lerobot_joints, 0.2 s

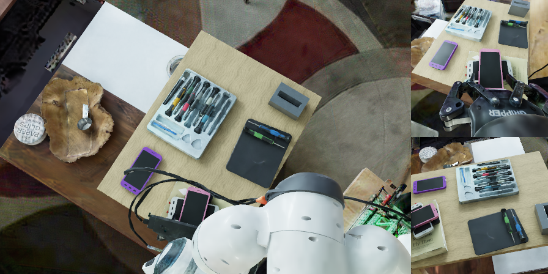R joints 11 33 23 -133 -76 126 -19, 419 153 298, 30 -57 -77, -88 -47 0, 88. Camera 331 192 1643, 16 -17 -97, -74 -68 0
{"j1.pos": 11.0, "j2.pos": 32.6, "j3.pos": 23.3, "j4.pos": -133.3, "j5.pos": -76.5, "j6.pos": 125.5, "j7.pos": -19.1, "grip.pos": 100}

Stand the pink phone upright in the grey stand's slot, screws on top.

{"j1.pos": 11.0, "j2.pos": 32.6, "j3.pos": 23.3, "j4.pos": -133.3, "j5.pos": -76.5, "j6.pos": 125.5, "j7.pos": -19.1, "grip.pos": 54}
